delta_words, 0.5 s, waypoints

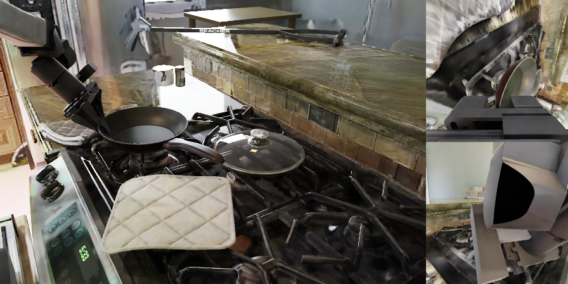R -249 352 751, 65 76 5, 76 -65 1, 8. Camera 445, 0 45 89, 100 0 0

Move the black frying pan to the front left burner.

R right 3 down 9 near 8 tipnear 3 cw 1 tipright 4 close 8
